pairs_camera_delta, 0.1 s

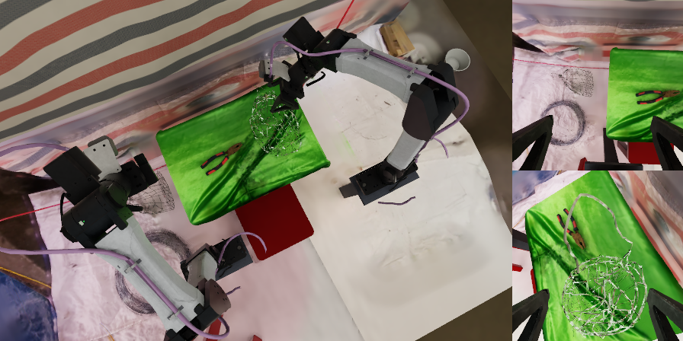R 49 -217 839, -61 38 69, -7 -90 44, 90. L -300 9 660, -22 -25 94, 89 -45 9, 90. Camera 1387, 0 -17 -99

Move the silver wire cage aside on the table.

R: position x=+0 y=+0 z=+0 rotation rx=-0.1 ry=+0.0 rz=+0.0 grip=-40
